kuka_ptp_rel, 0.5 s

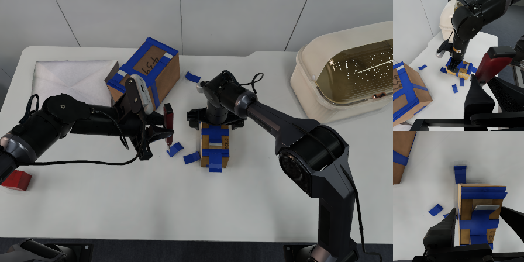R joints 35 123 -93 -9 61 39, 370 -79 97, 8 -2 -100, 0 -100 2, 99. L joints -20 81 -55 -60 48 83, 272 52 284, 22 -78 -59, -94 -33 9, 28. Camera -8 -8 845, 43 -2 -90, -1 -100 2

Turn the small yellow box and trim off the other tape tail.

R: PTP_REL {A1 -0.15, A2 1.07, A3 0.21, A4 0.16, A5 -0.60, A6 0.04}
R: GRIP(87.8)
L: GRIP(0.0)
